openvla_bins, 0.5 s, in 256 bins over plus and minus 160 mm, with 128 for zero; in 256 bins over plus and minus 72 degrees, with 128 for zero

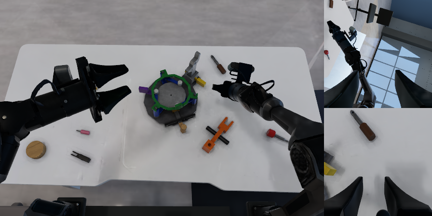R 240 -68 882, -2 -18 98, 98 19 5, 28. L -83 -57 518, 85 -38 37, 0 -70 -71, 49. Camera 852, -1 -40 -92

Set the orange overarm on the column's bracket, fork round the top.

94 206 80 85 131 163 72 144 123 133 126 129 127 127
